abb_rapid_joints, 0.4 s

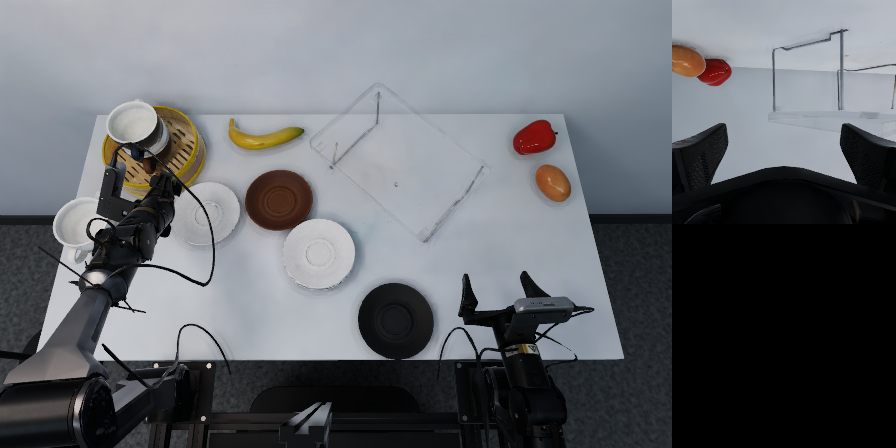R joints 1 1 3 2 19 -5, 180 -292 144, 95 2 -31, -4 100 -4, 100. L joints 5 75 -38 -2 12 -64, 345 327 150, 69 9 -72, -69 37 -62, 61. Camera -6 -1 881, 37 0 -93, 0 -100 0
T_ROB_R: MoveAbsJ [1.4,0.9,2.6,2.1,18.8,-4.5], vmax, fine, tool0;
T_ROB_R: g_MoveTo 99.6;
T_ROB_L: MoveAbsJ [4.8,74.7,-37.7,-2.0,11.9,-64.0], vmax, fine, tool0;
T_ROB_L: g_MoveTo 61.4;

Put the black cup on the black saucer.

T_ROB_R: g_MoveTo 99.8;
T_ROB_L: MoveAbsJ [9.8,86.5,-59.8,-0.2,29.9,-43.7], vmax, fine, tool0;
T_ROB_L: g_MoveTo 62.0;
